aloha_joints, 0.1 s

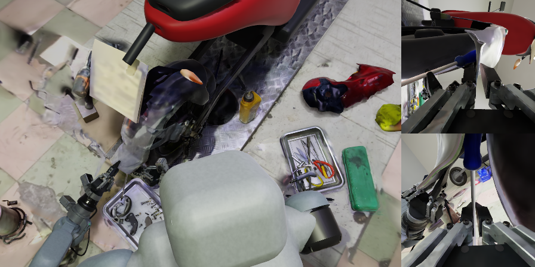R joints -60 76 -17 82 41 9 -19, 418 189 274, 56 83 -1, 71 -49 -51, 6. L joints 53 -34 26 -69 -118 29 74, 421 214 341, 53 -80 29, -12 27 96, 10. Camera -63 55 1443, 42 -13 -90, -29 -96 0
[0.932, -0.588, 0.455, -1.206, -2.059, 0.507, 1.296, 0.10, -1.043, 1.324, -0.300, 1.424, 0.717, 0.154, -0.328, 0.06]

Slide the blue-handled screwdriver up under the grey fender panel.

[0.934, -0.580, 0.449, -1.201, -2.067, 0.505, 1.308, 0.00, -1.031, 1.303, -0.300, 1.461, 0.721, 0.132, -0.312, 0.00]
